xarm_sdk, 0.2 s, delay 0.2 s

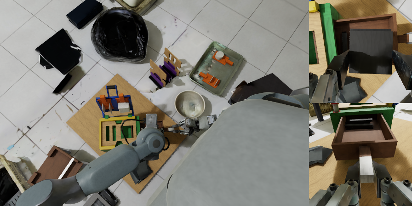R 202 -155 139, 64 67 -38, 73 -69 0, 16. L 254 -81 220, 19 -23 -95, -75 -66 0, 56. Camera 123 51 1200, 21 -23 -95, -75 -67 0
right.set_servo_cartesian([202.5, -154.6, 138.7, -179.5, -67.8, 46.1])
right.set_gripper_position(134)
left.set_servo_cartesian([253.7, -80.8, 220.0, 179.9, -17.3, -48.8])
left.set_gripper_position(466)

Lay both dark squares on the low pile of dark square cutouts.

right.set_servo_cartesian([202.7, -154.7, 138.6, -179.5, -67.9, 46.1])
right.set_gripper_position(0)
left.set_servo_cartesian([250.7, -45.2, 256.1, 179.8, -17.0, -55.2])
left.set_gripper_position(120)
